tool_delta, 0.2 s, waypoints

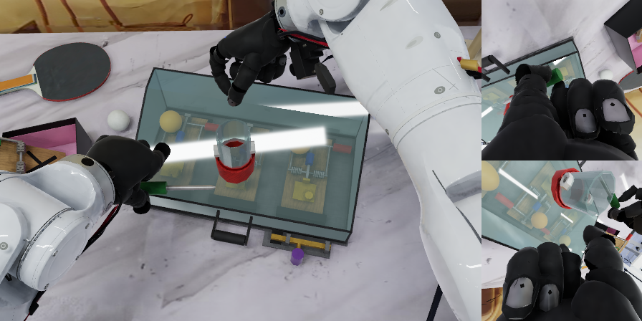R -29 522 395, -37 71 -60, 20 -57 -80, 36, tips -60 -107 191, -49 -154 203, -50 -116 104, -25 -109 113, -14 -107 107. L -158 577 274, 24 97 1, -5 0 100, 14, tips -15 124 206, -5 135 201, -23 116 122, -2 109 119, 11 106 111. Camera 698, -3 88 48, 100 4 0

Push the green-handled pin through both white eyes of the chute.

R500500501500500500503t502499500i500501500m500500500r500500500 L521534476498499497486t500500500l500500500
